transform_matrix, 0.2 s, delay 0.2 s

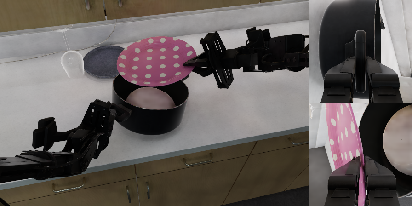R 558 -217 237, 66 58 -48, -32 -37 -87, 4. L 496 11 167, 82 -40 -40, 28 -35 90, 12. Camera 48 7 709, 64 -16 -75, -25 -97 0
right matrix: 0.682 -0.322 0.656 0.558 -0.729 -0.365 0.579 -0.217 0.053 -0.874 -0.484 0.237; gripper: 0.004
left matrix: 0.495 0.275 0.824 0.496 0.851 -0.345 -0.396 0.011 0.176 0.897 -0.405 0.167; gripper: 0.012

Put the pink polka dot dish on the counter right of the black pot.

right matrix: 0.674 -0.316 0.668 0.557 -0.737 -0.349 0.578 -0.213 0.050 -0.882 -0.468 0.244; gripper: 0.000
left gripper: 0.000
